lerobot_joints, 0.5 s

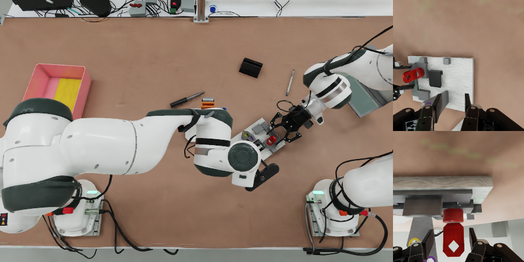R joints 2 17 6 -149 55 112 14, 239 -301 68, -53 70 -48, -80 -61 0, 56. L joints -88 25 5 -108 19 147 48, 129 -162 166, 24 -24 -94, -53 78 -34, 36. Camera -96 30 1036, 36 0 -93, 0 -100 0
{"right_j1.pos": 2.2, "right_j2.pos": 17.1, "right_j3.pos": 6.0, "right_j4.pos": -148.6, "right_j5.pos": 55.3, "right_j6.pos": 111.6, "right_j7.pos": 13.8, "right_grip.pos": 62, "left_j1.pos": -87.8, "left_j2.pos": 24.6, "left_j3.pos": 5.1, "left_j4.pos": -108.0, "left_j5.pos": 19.0, "left_j6.pos": 146.7, "left_j7.pos": 48.1, "left_grip.pos": 41}

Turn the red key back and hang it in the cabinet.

{"right_j1.pos": 2.2, "right_j2.pos": 16.7, "right_j3.pos": 6.0, "right_j4.pos": -149.0, "right_j5.pos": 55.3, "right_j6.pos": 111.6, "right_j7.pos": 13.8, "right_grip.pos": 58, "left_j1.pos": -87.8, "left_j2.pos": 25.0, "left_j3.pos": 5.0, "left_j4.pos": -107.7, "left_j5.pos": 19.0, "left_j6.pos": 146.7, "left_j7.pos": 48.1, "left_grip.pos": 40}
